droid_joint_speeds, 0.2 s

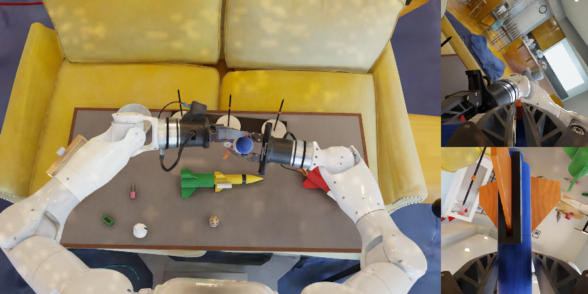R joints -53 -46 35 -69 -138 38 -58, 464 -31 418, 13 99 -5, -90 10 -42, 30. L joints 39 -39 -28 -93 -107 37 -29, 448 -47 514, 13 -98 -13, -55 -18 82, 5. Camera -14 3 1459, 41 0 -91, 5 -100 2

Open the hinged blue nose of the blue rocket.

[0.00, 0.00, 0.00, 0.00, 0.00, 0.00, 0.00, 1.00, -0.01, 0.12, -0.01, -0.25, 0.84, -0.55, -0.38, 1.00]
